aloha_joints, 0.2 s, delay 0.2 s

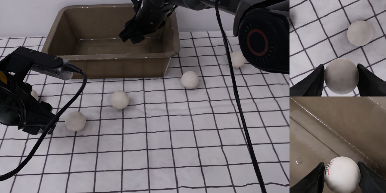R joints 26 144 -124 -2 36 -13, 567 -8 59, 54 25 -81, 61 -78 16, 39. L joints -25 90 -40 -5 25 3, 281 169 64, 29 -13 -95, -40 -92 0, 39. Camera -16 -33 443, 69 2 -73, 0 -100 -3
[-0.428, 1.568, -0.706, -0.087, 0.428, 0.060, 0.39, 0.460, 2.517, -2.164, -0.030, 0.636, -0.230, 0.39]

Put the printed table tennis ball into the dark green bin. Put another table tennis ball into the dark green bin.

[-0.428, 1.568, -0.706, -0.087, 0.428, 0.060, 0.34, 0.469, 2.595, -2.257, -0.017, 0.619, -0.281, 0.34]
